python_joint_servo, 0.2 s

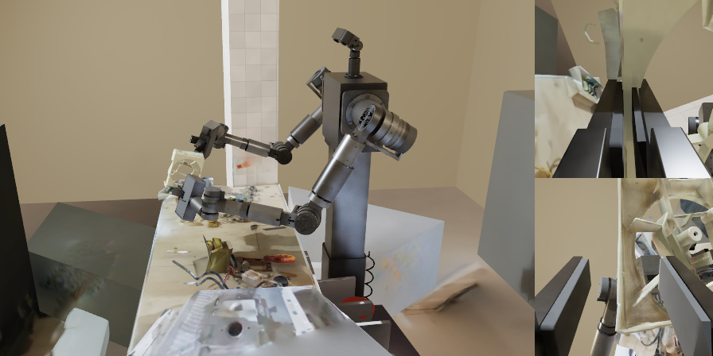R joints 135 -92 -92 -65 78 68 1, 604 -17 343, 36 93 -4, 33 -17 -93, 32. L joints -119 -91 110 -69 -92 49 13, 667 69 220, 39 -92 -2, -35 -16 92, 3. Camera 515 1837 896, -10 -93 -34, -99 10 0
right.servo_j([2.362, -1.608, -1.612, -1.138, 1.369, 1.188, 0.026])
right.gripper.move(0.032)
left.servo_j([-2.082, -1.580, 1.923, -1.205, -1.604, 0.851, 0.224])
left.gripper.move(0.003)

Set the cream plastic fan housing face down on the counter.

right.servo_j([2.393, -1.644, -1.633, -1.091, 1.344, 1.156, 0.011])
right.gripper.move(0.030)
left.gripper.move(0.000)
